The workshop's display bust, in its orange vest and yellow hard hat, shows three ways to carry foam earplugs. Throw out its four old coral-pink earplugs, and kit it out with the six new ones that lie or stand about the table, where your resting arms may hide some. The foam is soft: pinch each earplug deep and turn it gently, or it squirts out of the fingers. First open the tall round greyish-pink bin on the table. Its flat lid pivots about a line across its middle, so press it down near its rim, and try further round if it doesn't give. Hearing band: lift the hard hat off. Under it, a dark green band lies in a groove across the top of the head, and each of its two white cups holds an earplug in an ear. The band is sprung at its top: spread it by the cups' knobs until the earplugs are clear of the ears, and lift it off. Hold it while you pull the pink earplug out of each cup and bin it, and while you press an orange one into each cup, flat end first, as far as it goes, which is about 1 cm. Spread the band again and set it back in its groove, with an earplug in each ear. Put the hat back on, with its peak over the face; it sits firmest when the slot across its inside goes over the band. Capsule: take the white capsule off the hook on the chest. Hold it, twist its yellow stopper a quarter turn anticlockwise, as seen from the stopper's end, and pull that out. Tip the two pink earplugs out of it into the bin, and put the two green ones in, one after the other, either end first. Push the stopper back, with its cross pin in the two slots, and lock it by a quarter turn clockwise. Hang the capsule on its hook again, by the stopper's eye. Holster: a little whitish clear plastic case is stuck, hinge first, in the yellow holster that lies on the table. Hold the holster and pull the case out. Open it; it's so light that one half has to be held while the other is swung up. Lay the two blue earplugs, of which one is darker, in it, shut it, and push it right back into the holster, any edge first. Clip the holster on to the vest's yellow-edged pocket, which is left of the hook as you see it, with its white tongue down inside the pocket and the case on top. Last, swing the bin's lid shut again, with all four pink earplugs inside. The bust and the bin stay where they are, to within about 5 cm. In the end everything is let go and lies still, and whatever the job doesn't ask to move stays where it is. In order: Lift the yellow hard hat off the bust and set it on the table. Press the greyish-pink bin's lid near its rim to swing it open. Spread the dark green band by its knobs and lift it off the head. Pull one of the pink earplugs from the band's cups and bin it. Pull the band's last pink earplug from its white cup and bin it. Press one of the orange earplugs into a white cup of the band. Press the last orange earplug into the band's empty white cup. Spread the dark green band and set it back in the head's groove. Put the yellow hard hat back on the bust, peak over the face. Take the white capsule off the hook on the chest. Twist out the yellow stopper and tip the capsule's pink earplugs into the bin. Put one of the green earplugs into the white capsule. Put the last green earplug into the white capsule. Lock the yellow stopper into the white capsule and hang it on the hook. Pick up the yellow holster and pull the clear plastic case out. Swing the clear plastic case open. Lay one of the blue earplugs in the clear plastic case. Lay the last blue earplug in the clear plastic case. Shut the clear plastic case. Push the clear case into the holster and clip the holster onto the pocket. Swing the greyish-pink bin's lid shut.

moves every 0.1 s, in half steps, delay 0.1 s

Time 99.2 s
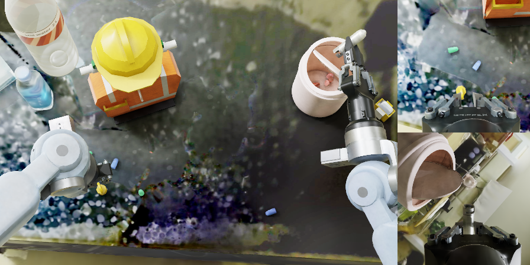C572 R573738377489501599437423494020e615736218 L447789313509599512598489515022e385688239

R489494485504468550490 L523506492523556490500
R493496485502468550490 L521510488521556490500
R489496485502468550490 L515506489521558492500e483438493
R487500485500470550490 L509506493523556492500
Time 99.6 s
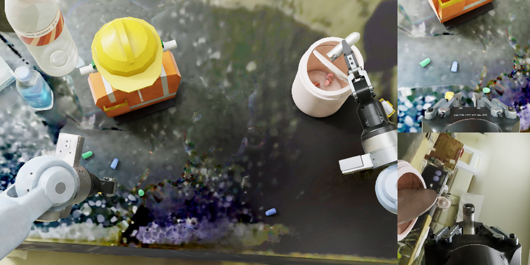C572 R568736374467491594470407480020e616735215 L452789313523595521595482476022e381681234

R483502485498470552490 L515510491523556490500
R479502482496470554490e493506517 L517510491521556490500
R475506480494470554490e491508519 L512510495521554490500e500478506
R464512475488470551490 L510508499523554490500e503482512
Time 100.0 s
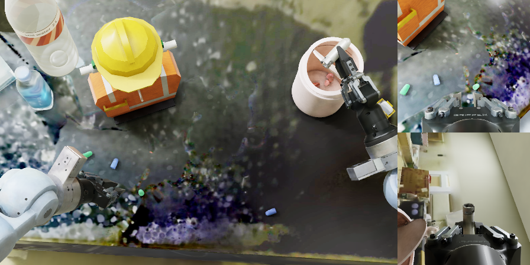C572 R563735370453475585514403480020e614736217 L457790311542588524574483434022e379678231

R460514475484472551490 L508510499523556492500
R450520470478474550490 L512512499523554492500
R444524466472474550490e504498498 L510512501523552492500
R433530457466476546490e519488491 L506510500519542493500
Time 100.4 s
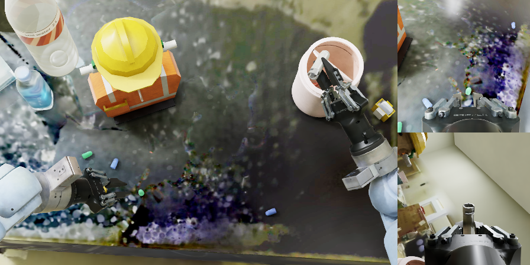C572 R553738363448466578557418503020e611738218 L461791311560578517533495406022e381676235

R425538454461476539490 L504512502512532495500e509522513
R416538447455476535490 L502510500506516498500e506518504
R414540447452478530490 L500506504
R410542443448480524490
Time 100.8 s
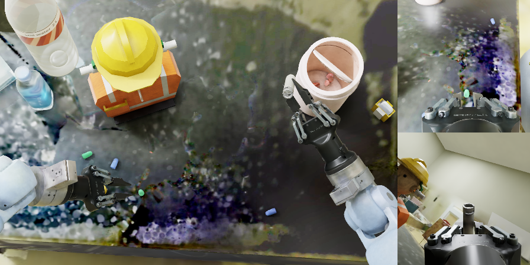C572 R537748354443479579573443537020e614736215 L462792311563576512520499402022e382679237

R408546443446480520490
R408544443445480516490
R408546443445480514490
R408544443445480514490
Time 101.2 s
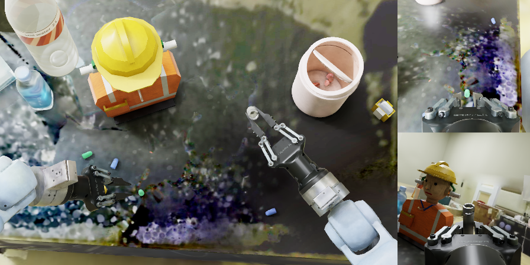C572 R521759344435502576572470562020e617734213 L462792311563576513520500402022e382679237

R410546445443482512490
R412540449445482512490e473522514
R410540449445482514490e463530517
R425534460453486512490
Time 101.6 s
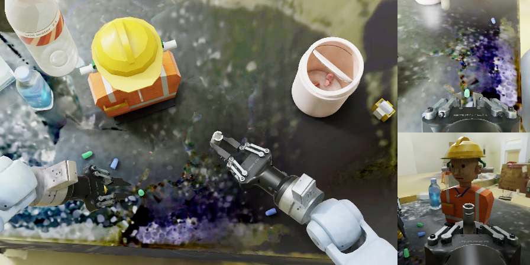C572 R501772331423529557562513577020e614736216 L462792311563576513520500402022e382679237

R436530467461488509490
R467518483480494504490
R490502497
hold
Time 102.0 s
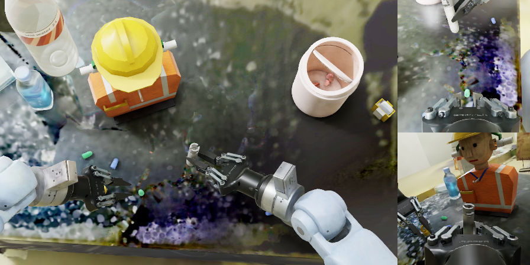C572 R493776327419535548557528577020e609739219 L462792311563576513520500402022e382679237

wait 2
L510514501
L516526501
L514524499
L508520501
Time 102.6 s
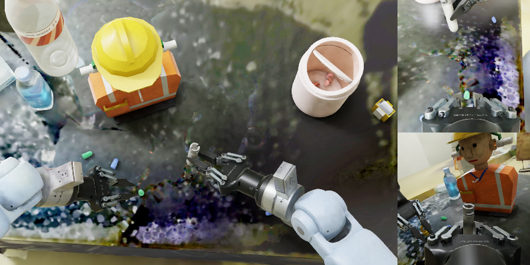C572 R493776327419535548557528577020e609739219 L465796311563576513520500402022e383681239

L508520501
L508518499
L502512498
L502510500
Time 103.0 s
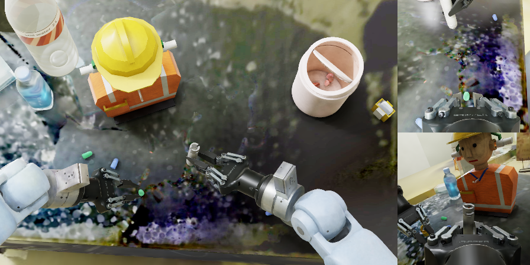C572 R493776327419535548557528577020e609739219 L466799311563576513520500402022e385682240

L504510502
L506512500
L504512500
L502510500
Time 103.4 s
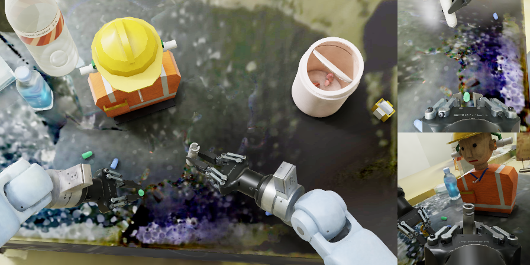C572 R493776327419535548557528577020e609739219 L467801311563576513520500402022e385683241

L500506500500500500489
L498506500500500500489
L498504500500500500487
L498502500500500500492
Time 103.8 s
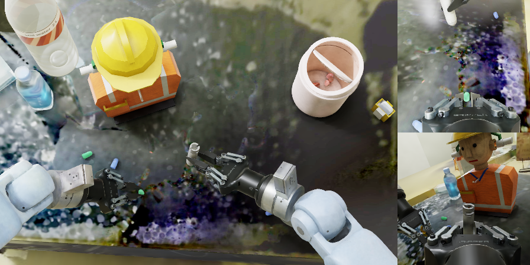C572 R493776327419535548557528577020e609739219 L467801311563576513520500402009e386684242

hold
hold
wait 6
L502474502
L502446502
